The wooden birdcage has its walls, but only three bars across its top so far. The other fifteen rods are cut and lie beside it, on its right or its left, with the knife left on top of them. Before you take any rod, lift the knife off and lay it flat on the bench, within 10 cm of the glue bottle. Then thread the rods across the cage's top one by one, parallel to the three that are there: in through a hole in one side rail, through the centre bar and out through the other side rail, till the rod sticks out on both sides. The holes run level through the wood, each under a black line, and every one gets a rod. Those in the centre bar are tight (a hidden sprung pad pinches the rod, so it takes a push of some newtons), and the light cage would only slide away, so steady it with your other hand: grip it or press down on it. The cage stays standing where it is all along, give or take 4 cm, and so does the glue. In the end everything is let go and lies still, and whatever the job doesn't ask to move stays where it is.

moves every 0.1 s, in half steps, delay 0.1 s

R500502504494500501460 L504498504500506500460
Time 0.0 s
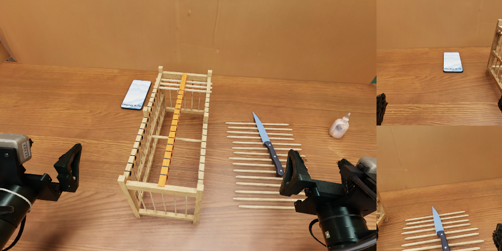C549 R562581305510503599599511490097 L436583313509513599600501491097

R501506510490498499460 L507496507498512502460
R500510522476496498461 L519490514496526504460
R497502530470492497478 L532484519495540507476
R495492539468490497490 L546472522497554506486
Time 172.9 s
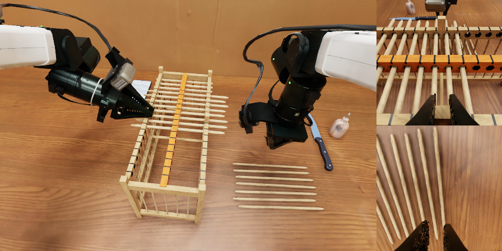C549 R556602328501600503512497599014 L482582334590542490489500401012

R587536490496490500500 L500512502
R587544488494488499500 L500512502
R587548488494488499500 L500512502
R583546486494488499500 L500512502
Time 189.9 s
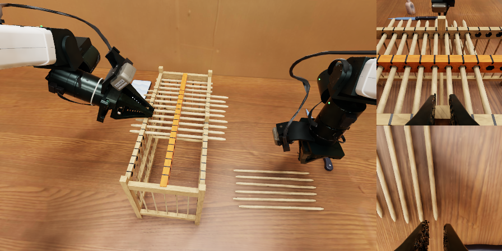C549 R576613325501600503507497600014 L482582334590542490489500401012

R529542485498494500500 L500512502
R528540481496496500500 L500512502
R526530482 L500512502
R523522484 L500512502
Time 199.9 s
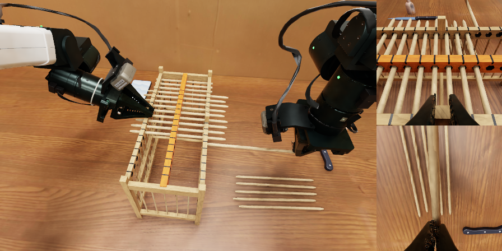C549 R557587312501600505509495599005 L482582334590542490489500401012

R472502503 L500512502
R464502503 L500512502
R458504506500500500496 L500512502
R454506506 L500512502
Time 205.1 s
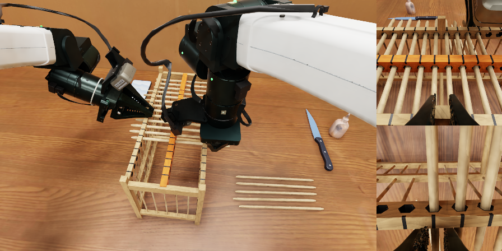C549 R521590316501600503509497600014 L482582334590542490489500401012

R596490491 L500512502
R598502493506498497500 L500512502
R600514491 L500512502
R597522489500494496500 L500512502
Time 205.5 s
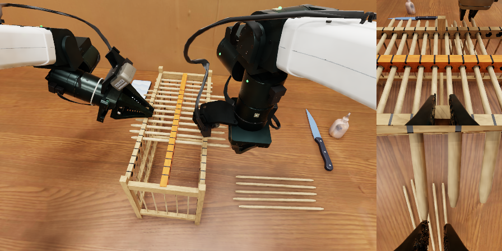C549 R532592316501600504511496599014 L482582334590542490489500401012

R596524491500492498500 L500512502
R594524491502492498500 L500512502
R593524489502492498500 L500512502
R591524488502492498500 L500512502
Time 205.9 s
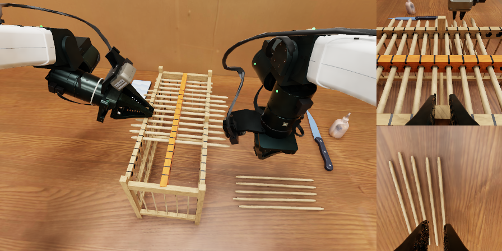C549 R546599318501600503510497599014 L482582334590542490489500401012

R589524488500492498500 L500512502
R589526488500492498500 L500512502
R587530488498492498500 L500512502
R587536484496492498500 L500512502
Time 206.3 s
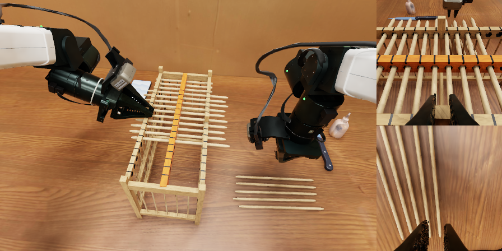C549 R561604319501600505509495599014 L482582334590542490489500401012

R587542484494492499500 L500512502
R587546482492494499500 L500512502
R583544482492494499500 L500512502
R558530479494494499500 L500512502
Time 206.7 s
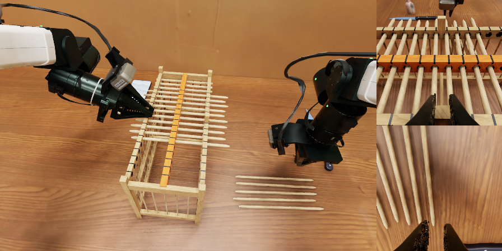C549 R573610320501600504508496600014 L482582334590542490489500401012

R540534478494494501500 L500512502
R532538479496496500500 L500512502
R528546477494498501500 L500512502
R528542473492500501500 L500512502
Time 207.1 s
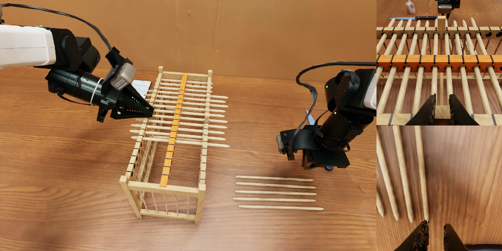C549 R577616321501600505505495600014 L482582334590542490489500401012

R526532476494500501500 L500512502
R522524476 L500512502
R516520474 L500512502
R512520475494502499500 L500512502
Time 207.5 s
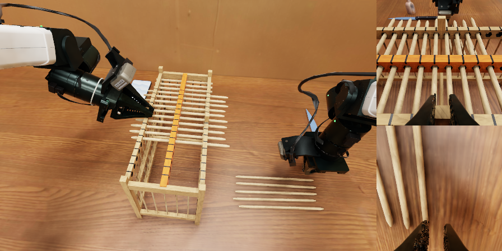C549 R579620321501600504504496600014 L482582334590542490489500401012

R512522475494502499500 L500512502
R512522475494502499500 L500512502
R512522475494502499500 L500512502
R512514475494502499500 L500512502
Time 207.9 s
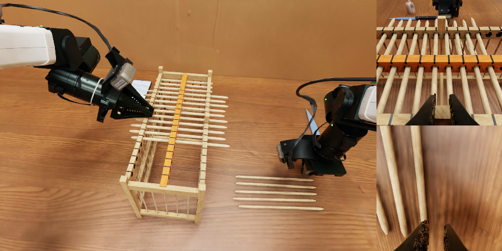C549 R579624321500600504504496600014 L482582334590542490489500401012

R512508475494502499500 L500512502
R512504477494504499500 L500512502
R512504477494504499500 L500512502
R512504477494504499500 L500512502
R510502481 L500512502
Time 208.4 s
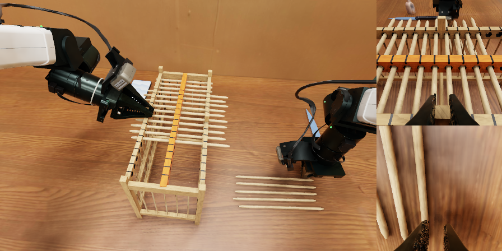C549 R580625320500600503504497600014 L482582334590542490489500401012

R509500487 L500512502
R505498493 L500512502
R505498493 L500512502
R504496498 L500512502
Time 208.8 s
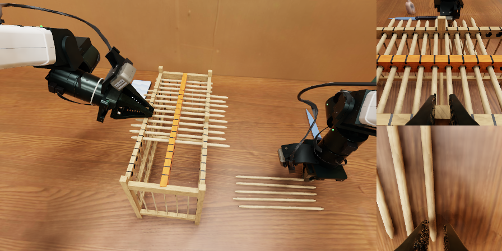C549 R580625318500600502505498600014 L482582334590542490489500401012

R502496498 L500512502
R500496500 L500512502
R500496500 L500512502
R500496502 L500512502
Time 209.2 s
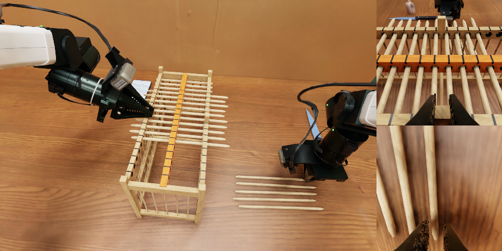C549 R581625318501600501505499600014 L482582334590542490489500401012

R500496502 L500512502
R500496502 L500512502
R500496502 L500512502
R500496502 L500512502
R500496502 L500512502
R498496504500500500500 L500512502
R498496504496500500500 L500512502
R497496510490500501500 L500512502
R498496520488500501500 L500512502
R501502528488500499500 L500512502
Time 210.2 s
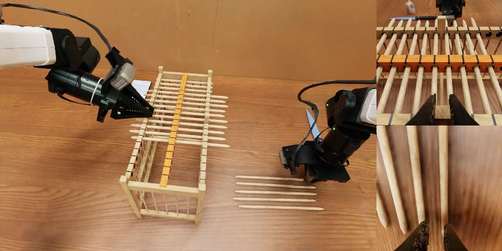C549 R581623317500600497505503600014 L482582334590542490489500401012

R496512520488500501500 L500512502
R495514516492500501500 L500512502
R497512514 L500512502
R497510512 L500512502
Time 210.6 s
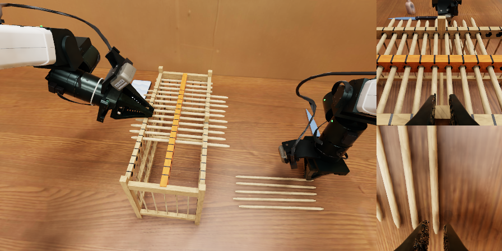C549 R581623318499600493504507600014 L482582334590542490489500401012

R495510511 L500512502
R495512511 L500512502
R497510506 L500512502
R498506504 L500512502
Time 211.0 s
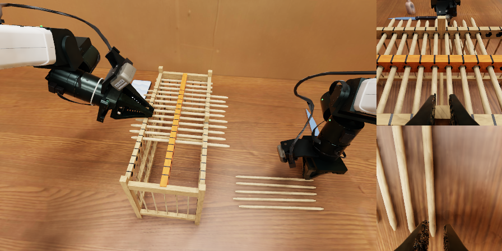C549 R580624319499600491504509600014 L482582334590542490489500401012

R500500504 L500512502
L500512502
L500512502
L500512502
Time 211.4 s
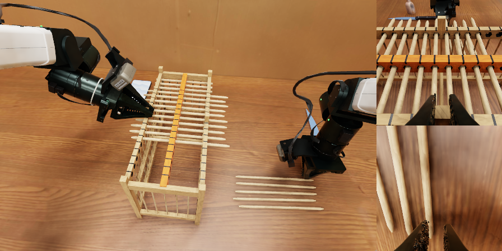C549 R580624320499600491505509600014 L482582334590542490489500401012

L500512502
L500512502
R500506498 L500512502
R498510496496500500500 L500512502
R497516494 L500512502
R497518494494500501500 L500512502
R500510496 L500512502
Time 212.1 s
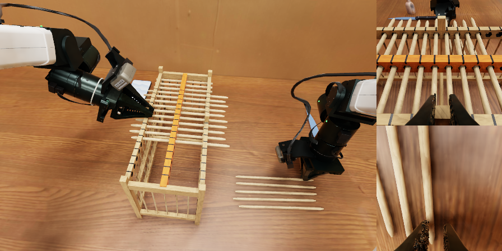C549 R580626319499599489505511599014 L482582334590542490489500401012

R500506498 L500512502
L500512502
L500512502
L500512502
L500512502
L500512502
L500512502
L500512502
L500512502
L500512502
L500512502
L500512502
R500504504 L500512502
R501506508 L500512502
R501506514 L500512502
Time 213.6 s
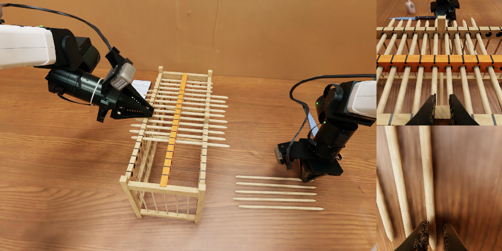C549 R580627319499599488505512599014 L482582334590542490489500401012

R499504516 L500512502
R499506510 L500512502
R499506512 L500512502
R499506512 L500512502
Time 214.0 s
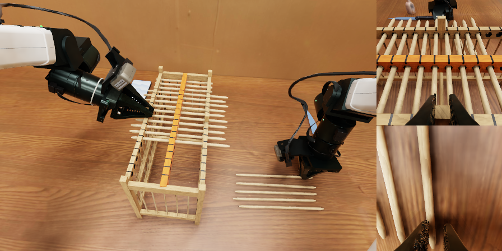C549 R580627321500599488505512599014 L482582334590542490489500401012

R499506510 L500512502
R499506510 L500512502
R499506512 L500512502
R499508510 L500512502
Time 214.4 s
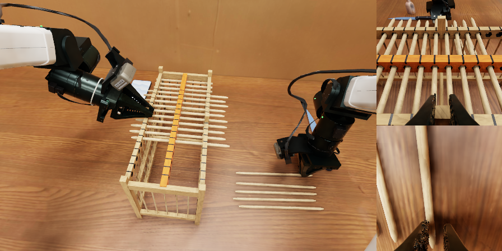C549 R581627323500599488505512599014 L482582334590542490489500401012

R496508504 L500512502
R496508500 L500512502
R496508498 L500512502
R496508500 L500512502
R496508500 L500512502
R496508498 L500512502
R496508498 L500512502
R496506498 L500512502
R496506498 L500512502
R496506498 L500512502
R496508498 L500512502
R496508498 L500512502
R499488506506500501500 L500512502
R499468512512500499500 L500512502
R505456508520500498500 L500512502
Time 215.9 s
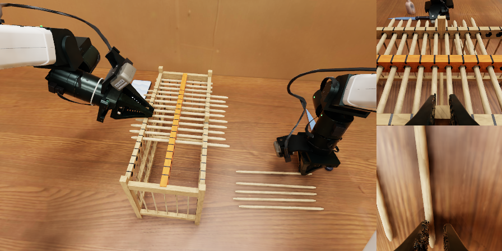C549 R581627324500599488505512599014 L482582334590542490489500401012

R508442503528500495500 L500512502
R509430491534500495500 L500512502
R512426481534498497500 L500512502
R508450479526498498500 L500512502
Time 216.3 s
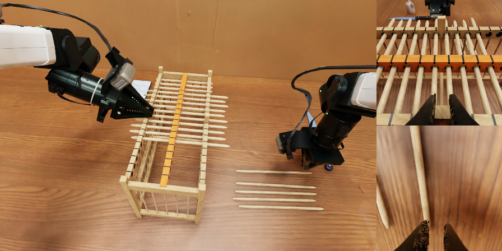C549 R581620325504600503505496600014 L482582334590542490489500401012

R508474481518498500500 L500512502
R502490482508496501500 L500512502
R501490484504496502500 L500512502
R501484488506498501500 L500512502
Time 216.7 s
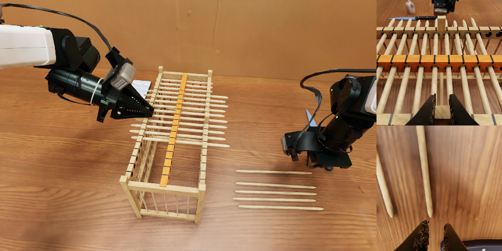C549 R582618324505600509505491599014 L482582334590542490489500401012

R501482490506498501500 L500512502
R501482490506498501500 L500512502
R501482490506498501500 L500512502
R501484494 L500512502
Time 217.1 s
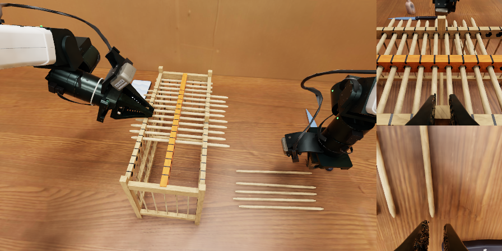C549 R583617323505599511504489599014 L482582334590542490489500401012

R500492496 L500512502
L500512502
L500512502
L500512502
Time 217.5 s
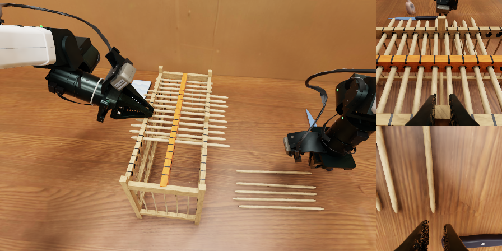C549 R582616323504599511504489599014 L482582334590542490489500401012

L500512502
L500512502
R500506500496500500500 L500512502
R500516500492500503500 L500512502
R500526502488498503500 L500512502
R501532506486498505500 L500512502
R501534508484496505500 L500512502
R501526510488496503500 L500512502
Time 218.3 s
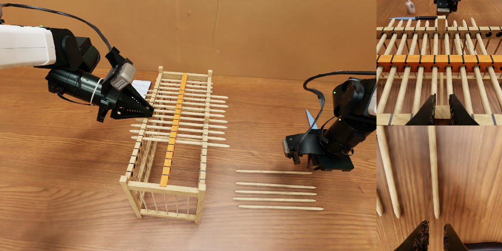C549 R582620322502600506503494600014 L482582334590542490489500401012

R501524512492498503500 L500512502
R501524510494498503500 L500512502
R501526510494498503500 L500512502
R501522510 L500512502
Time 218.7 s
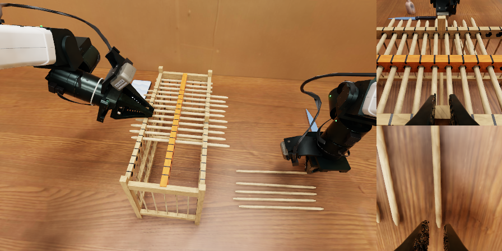C549 R582622322501600503502497600014 L482582334590542490489500401012

R501518510 L500512502
R501512510 L500512502
R501512512 L500512502
R503512512 L500512502
R503512512 L500512502
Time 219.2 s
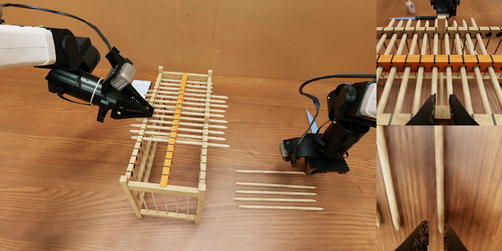C549 R582624322500600502502498600014 L482582334590542490489500401012

R501508508 L500512502
R501502508 L500512502
R501500506 L500512502
L500512502
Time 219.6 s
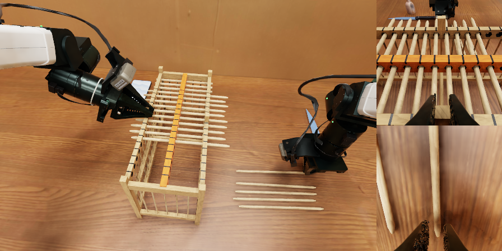C549 R582624323500600501502499600014 L482582334590542490489500401012

L500512502
L500512502
L500512502
L500512502
R500506498498500500500 L500512502
R500512498 L500512502
R500512496496500500500 L500512502
R499514494 L500512502
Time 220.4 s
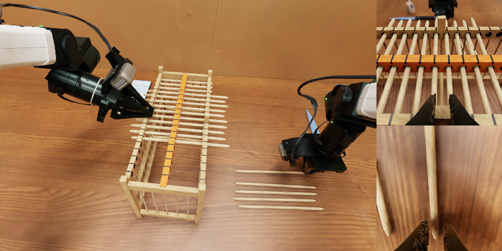C549 R582626323500600501502499600014 L482582334590542490489500401012

R499514492494500501500 L500512502
R499514492 L500512502
R499510494 L500512502
R500504496 L500512502
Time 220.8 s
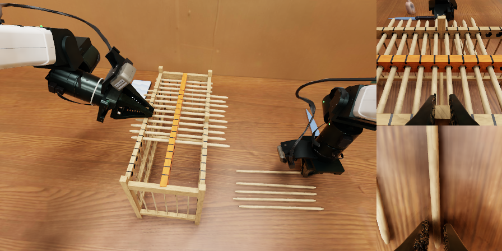C549 R582628323499600499502501600014 L482582334590542490489500401012

R500502496 L500512502
R502502496 L500512502
R502502496 L500512502
R500502496 L500512502
R500502496 L500512502
R502502496 L500512502
R502502496 L500512502
R502502496 L500512502
R500502496 L500512502
R500502496 L500512502
R500502496 L500512502
R502502496498500500486 L500512502
R500502496498500500486 L500512502
L500512502
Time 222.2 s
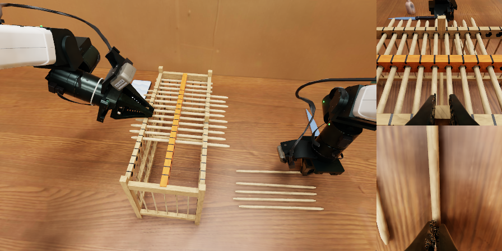C549 R582628323499600499502501600004 L482582334590542490489500401012

L500512502
L500512502
R503480506506500497496 L500512502
R505460514514500495496 L500512502
R508436521521500492496 L500512502
R510414525527500491496 L500512502
R498398502520502494496 L500512502
R484396475510504497496 L500512502
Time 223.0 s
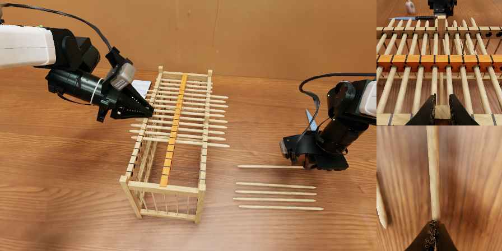C549 R583620324502600506502494600004 L482582334590542490489500401012

R474386454502508500496 L500512502
R467374451502510500496 L500512502
R464364453502510500496 L500512502
R464362455506510499496 L500512502
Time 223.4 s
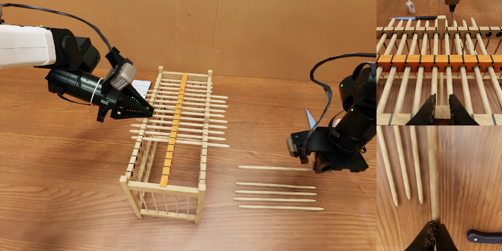C549 R578604312499600496505504600004 L482582334590542490489500401012

R461384467510510499496 L500512502
R454408478512510499496 L500512502
R447438495516508499496 L500512502
R450460505516508499496 L500512502
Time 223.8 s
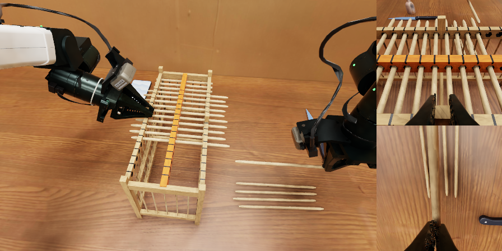C549 R571591306500600496507504600005 L482582334590542490489500401012

R455470508516508499496 L500512502
R468476505512506501496 L500512502
R472480503512506501496 L500512502
R474482500512506501496 L500512502
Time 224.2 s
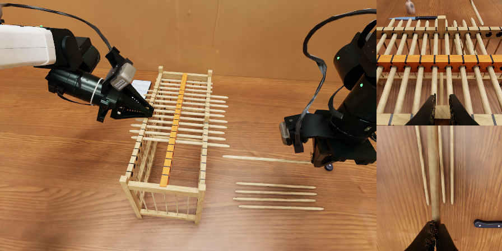C549 R566589307500600499509501600004 L482582334590542490489500401012

R472482501510506501496 L500512502
R478486498510506501496 L500512502
R478488498508506501496 L500512502
R478488498508506501496 L500512502
